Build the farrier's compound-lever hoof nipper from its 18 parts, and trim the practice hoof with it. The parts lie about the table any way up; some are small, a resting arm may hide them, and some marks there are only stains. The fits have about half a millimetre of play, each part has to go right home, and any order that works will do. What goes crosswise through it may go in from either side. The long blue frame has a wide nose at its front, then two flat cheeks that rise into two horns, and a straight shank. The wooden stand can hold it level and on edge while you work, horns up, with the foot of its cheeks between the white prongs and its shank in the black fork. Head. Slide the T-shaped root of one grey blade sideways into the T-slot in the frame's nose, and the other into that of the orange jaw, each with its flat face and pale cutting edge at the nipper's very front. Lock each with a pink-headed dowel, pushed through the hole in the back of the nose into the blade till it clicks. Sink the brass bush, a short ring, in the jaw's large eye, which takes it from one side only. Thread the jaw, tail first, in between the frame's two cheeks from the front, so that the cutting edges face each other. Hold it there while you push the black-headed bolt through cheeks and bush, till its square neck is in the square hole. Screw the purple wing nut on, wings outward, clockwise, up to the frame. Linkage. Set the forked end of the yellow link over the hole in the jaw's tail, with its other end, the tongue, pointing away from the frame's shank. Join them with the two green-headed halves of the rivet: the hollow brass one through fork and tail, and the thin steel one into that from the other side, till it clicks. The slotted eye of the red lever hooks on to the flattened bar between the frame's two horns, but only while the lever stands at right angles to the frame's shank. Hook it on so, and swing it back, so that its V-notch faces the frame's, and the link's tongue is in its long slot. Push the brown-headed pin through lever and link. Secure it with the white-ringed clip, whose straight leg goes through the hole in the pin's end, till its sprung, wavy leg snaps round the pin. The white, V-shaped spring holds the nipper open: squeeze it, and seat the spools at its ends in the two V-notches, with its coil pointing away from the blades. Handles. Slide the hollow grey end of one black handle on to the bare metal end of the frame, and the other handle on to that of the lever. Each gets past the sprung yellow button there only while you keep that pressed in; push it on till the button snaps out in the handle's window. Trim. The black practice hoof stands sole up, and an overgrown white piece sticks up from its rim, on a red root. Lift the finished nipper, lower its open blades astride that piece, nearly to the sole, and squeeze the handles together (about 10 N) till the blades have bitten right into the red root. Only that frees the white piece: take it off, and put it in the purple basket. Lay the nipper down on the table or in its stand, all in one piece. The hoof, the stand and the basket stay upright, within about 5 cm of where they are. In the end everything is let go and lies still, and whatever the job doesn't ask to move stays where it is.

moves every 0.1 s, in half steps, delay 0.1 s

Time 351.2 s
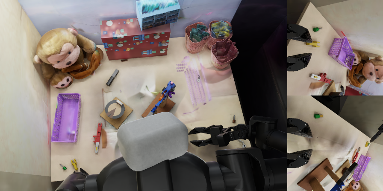C569 R553799305421561501475467591032e633693268 L414806269463543583589491544028e427708179

R511514455485488491500 L487502481481502511500
R508512466487492491500 L493500492492502505500
R508512466485492491500 L498500496
R506508468487492491500
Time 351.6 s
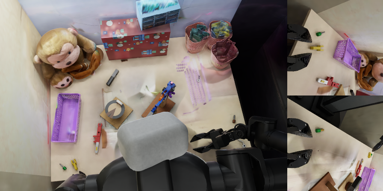C569 R556802296427567487465480592032e634693268 L412807266462549578590501543028e424704177

R504506476490492493500
R499502482494494498500
R501504486492496495500
R501506484490494493500
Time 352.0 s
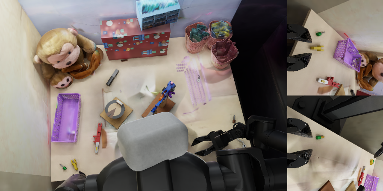C569 R557803292431569479460488591032e634693268 L412807265462550578590501543028e424703177

R497502488490494495500
R497502490492496495500
R497502490492496495500
R497500488492494497500
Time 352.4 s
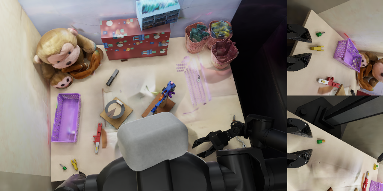C569 R558804290435571472457496590032e633693268 L412807265462550578590501543028e424703177

R497500492494496498500
R498500496
R496500498
R494498498
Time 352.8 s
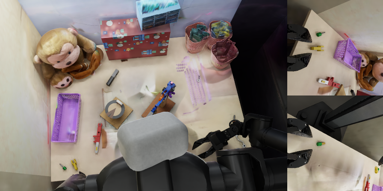C569 R559805288437572469455499589032e633694268 L412807265462550578590501543028e424703177

R496498498
R496498498
R496498498
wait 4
R482512493503492492500 L495512512504500502500
R471522488507486484500 L493522522508500503500
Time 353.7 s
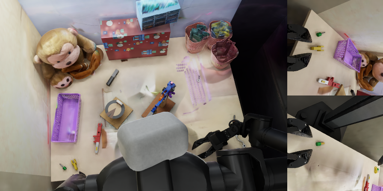C569 R558805288439573468454500589032e633694269 L412807265462549578590501543028e424704178

R459516489507484486500 L492524526510500503500
R474508492505490492500 L497516514
R480508495 L495512514
R488516493 L495510516
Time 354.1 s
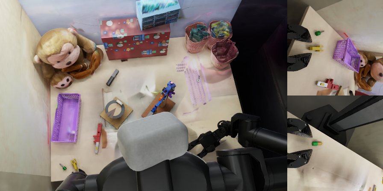C569 R553808286448578466447501585032e632697269 L410811269461545580590501543028e427710180

R488516493 L495510518
R492516493 L493508516
R494514494 L495508514
R496512494 L495506512
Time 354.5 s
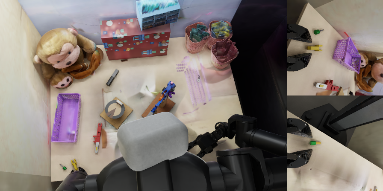C569 R550811285448578467447500585032e631700269 L409812272461545580590501543028e426712181

R498510496 L495506510
R496510496 L495506510
R496512496 L495506510
R498510496 L495504508
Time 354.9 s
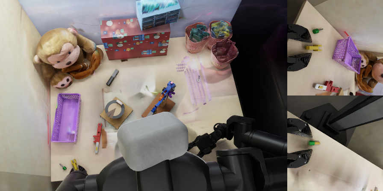C569 R549812285448578467447500585032e631701269 L409814273461545580590501543028e426713182

R500506498500500500468 L498502504500500500472
R500502500500500500468 L498500502500500500472
R502502500500500500477 L498500502500500500481
R502502500500500500487 L498500502500500500491
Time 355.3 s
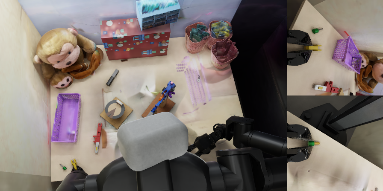C569 R549813284447578467447500585013e630702269 L408814274461545580590501543010e426714182

R502502500500500500487 L500500502500500500491
R500502500500500500487 L500500502500500500491
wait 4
L500480500
L500460500
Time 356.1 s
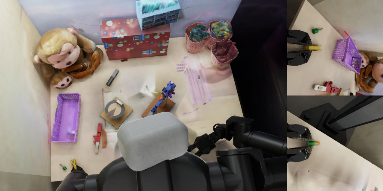C569 R549813284447578466447500585013e630702269 L408813274461545580590501543010e425713182

L508440505506506498491
L515430509512512499491
L512444507510512499491
L521458515516516499491
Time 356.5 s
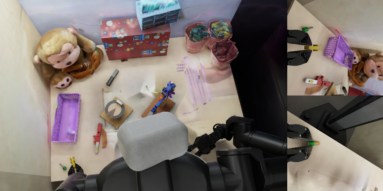C569 R549813284447578466447500585013e630702269 L410802276465542584592498539010e422707180

L532460530524522500491
L540464539526524500491
L543464543526524502491
L528478528518516501491
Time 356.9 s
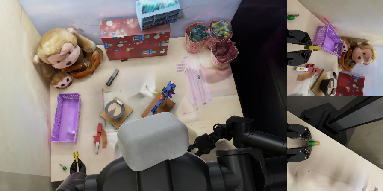C569 R549813284447578466447500585013e630702269 L416793283479527594597493524010e420709182

L528478528516514501491
L540470537518518501491
L538470539518516501491
L538470537516516503491
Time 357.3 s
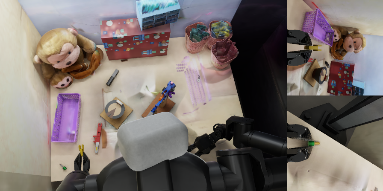C569 R549813284447578466447500585013e630702269 L423787290490514599599491511010e420714185

L544464539518518503491
L545460543520518503491
L545462541518516503491
L546460539518514503491
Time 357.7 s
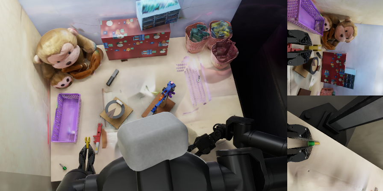C569 R549813284447578466447500585013e630702269 L431780298502502600600493498010e420718188

L548456539518514503491
L532468528512510503491
L535468524512512503491
L544462529516516505491
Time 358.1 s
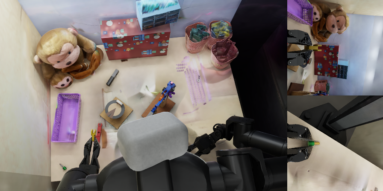C569 R549813284447578466447500585013e630702269 L439773304511492599599497489010e420722192

L546454535520516505491
L548454529522518505491
L554452526524520508491
L541468517518514507491
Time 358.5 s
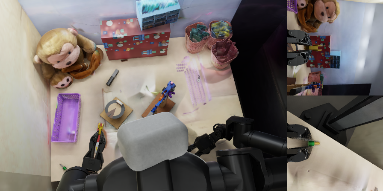C569 R549813284447578466447500585013e630702269 L449764310524479595597503477010e419726196

L539468515518514507491
L551462515521520509491
L537468512518514507491
L539468513518514507491
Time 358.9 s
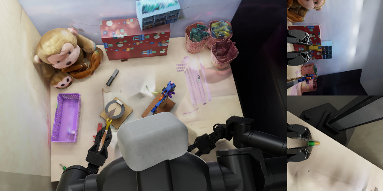C569 R549813284447578466447500585013e630702269 L457757314536469588593513467010e419731201

L551464511521520511491
L537468510518514507491
L538470506517514509491
L554466503523520514491
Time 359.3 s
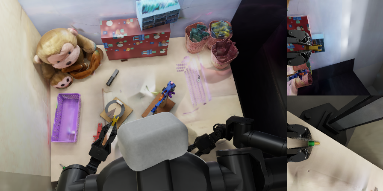C569 R549813284447578466447500585013e630702269 L466751316547461579588524459010e419734207

L560456508529522516491
L560458508527520516491
L558462506527520518491
L558464502529520518491
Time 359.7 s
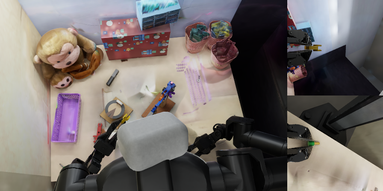C569 R549813284447578466447500585013e630702269 L478744317563455563578542453010e418738215

L556466500529520520491
L556468500527520520491
L554470497527518520491
L552476495527518522491
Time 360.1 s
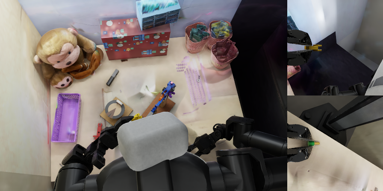C569 R549813284447578466447500585013e630702269 L489737317577455545563561453010e418741224

L552478495527518522491e487504549
L548478497527516520491
L530486498517510513491
L526492496515508513491
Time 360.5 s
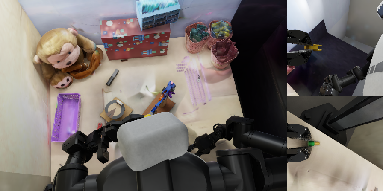C569 R549813284447578466447500585013e630702269 L499734316587460528548577459010e416742233

L530498494517510515491
L528494498517510513491
L516494497509506509491e487496519
L514496495508504507491e485494515
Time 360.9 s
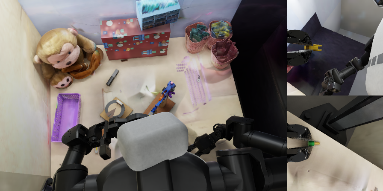C569 R549813284447578466447500585013e630702269 L503733316592466520539585465010e415742238

L516500493507506508491
L516498495507506508491
L514498497508504507491
L512500497508504507491
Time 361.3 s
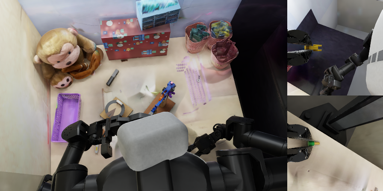C569 R549813284447578466447500585013e630702269 L506733315594471515533589468010e413742240

L512498497506504506491
L514498497506504506491
L510500497504504504491
L504500496
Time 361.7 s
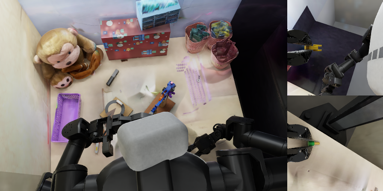C569 R549813284447578466447500585013e630702269 L508732315596474512529591471010e413742242

L502502496
L502502496
L502502496
L502502496
hold
L516502499511504511491
L530504500523508522491
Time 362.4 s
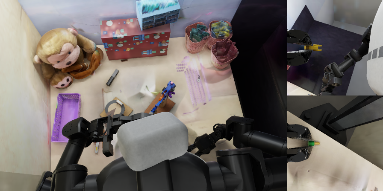C569 R549813284447578466447500585013e630702269 L509733315597476510526592472010e413741244

L534498504526510526491
L534498504526512526491
L532502504526510526491
L528506508526508526491
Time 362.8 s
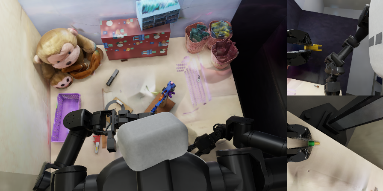C569 R549813284447578466447500585013e630702269 L516734315600493500507599488010e413741251

L525506510526508526491
L527506510526508528491
L523508514526506528491
L519508513528506526491
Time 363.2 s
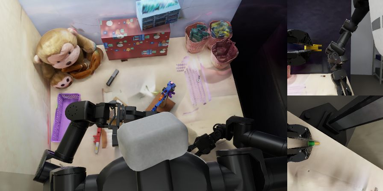C569 R549813284447578466447500585013e630702269 L521737317599514496486599506010e412739260

L517510517528504526491
L519508517526504528491
R502482500 L517508519526504528491
R502462500 L513508521526502526491
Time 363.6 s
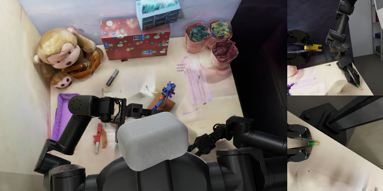C569 R549813284447578466447500585013e631701269 L524741320594535497467591524010e413737268

R493446516504510506490 L506510524526502526491
R486444531507520512490 L504510526526502528491
R485456543509526515490 L492512534528500528491
R483468549509528515490 L481514539528500526491
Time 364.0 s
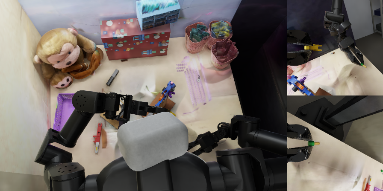C569 R547804289440576475456495590013e633694268 L524745326585553505450576540010e414733276

R483474553507530514490 L475514542526500526491
R480474555505532514490 L475512542526498526491
R482474559503532512490 L477510541528498528491
R482470561503532510490 L479508539528498528491
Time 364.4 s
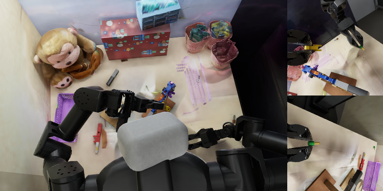C569 R543799300429570493478487597013e634690268 L519748334573566518436556552010e414730281

R480468563501534510490 L486502537526496526491
R478466559501532510490 L492498534527496524491
R478464559499532508490 L500496532529496524491
R476462559499534508490 L502496530529496524491
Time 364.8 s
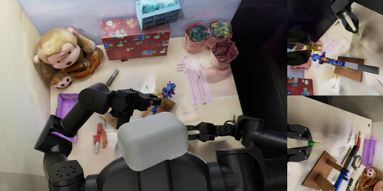C569 R540793313425565512504486599013e634689268 L515750343557574534425531558010e415727286

R476460559499534508490 L509498523529496524491
R476460557498532506490 L511502521529496524491
R478458557496532504490 L517528513523496520491
R477458553496532504490 L515550511519496515491
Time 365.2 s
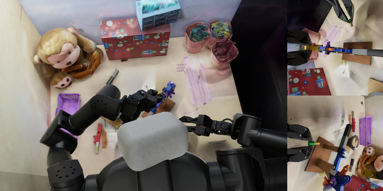C569 R536787324428563529529489595013e635687268 L515751349542574552419505559010e420727289

R484470533500518504490 L512542497510500507491
R484472527498516504490 L511526491
R486476531496522502490 L504516498
R480470531498520502490 L500516498
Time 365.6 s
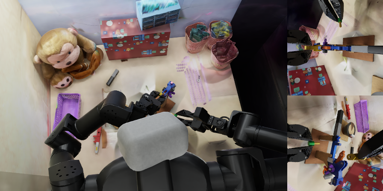C569 R534783332434564539545492589013e634687269 L517758350538572557419497558010e422730287

R482482525498518502490 L498510498
R484492523498518502490 L498504500
R487498519496514500490
R487496515498512500490
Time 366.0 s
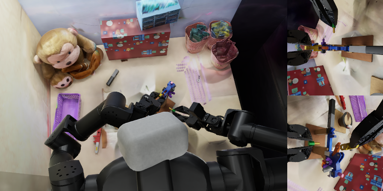C569 R532781337440565546557494582013e634690270 L517759350538573557419497558010e422731286

R489490513500506502490
R488492505
R490494507
R487494509
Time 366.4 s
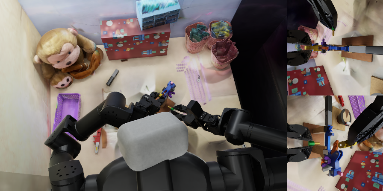C569 R531781338442566548560495580013e633693271 L517759350538573557419497558010e422731286

R489494509
R491494509
R496496506e498512494
R498496504e498508494
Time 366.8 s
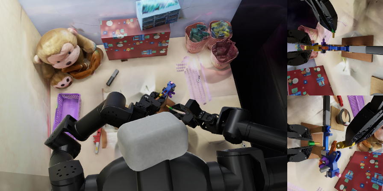C569 R529781340442566548560495580013e632695271 L517759350538573557419497558010e422731286

hold
R496496500
R496496500
hold
L500502498494500502491
L498502498490500503491
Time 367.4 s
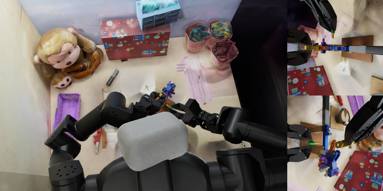C569 R529780340442566548560495580013e632696270 L517760349538573556419498558010e422731286

L500502504496500504491
L500506506
L502506500
L502504498
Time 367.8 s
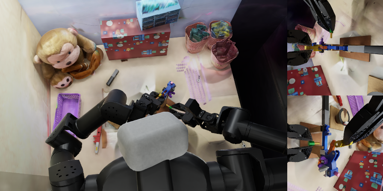C569 R529780340442565548560495580013e632696270 L516760350537575555419498558010e423730288

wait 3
L500502496
L500504496498500498491
L500504498
hold
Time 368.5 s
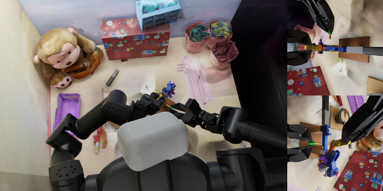C569 R529780340442565548560495580013e632696270 L517761349537576554419499558010e423731287

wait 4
L500500502
L500504502
L500504502
hold
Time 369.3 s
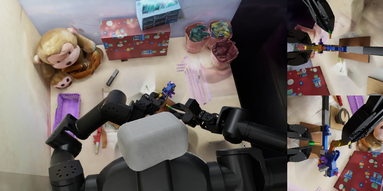C569 R529780340442565548560495580013e632696270 L517762349538575554419499558010e423731287

hold
hold
L498504500502500500491
L498506500
L500504498
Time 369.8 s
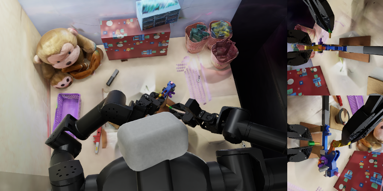C569 R529780340442565548560495580013e632696270 L516762350537575554419499558010e423731287

hold
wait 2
L500502500
L500504500
hold
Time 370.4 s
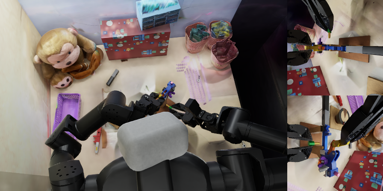C569 R529780340442565548560495580013e632696270 L516763350537575554419499558010e422731286

hold
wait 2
L500506500
L500510500
L500512498
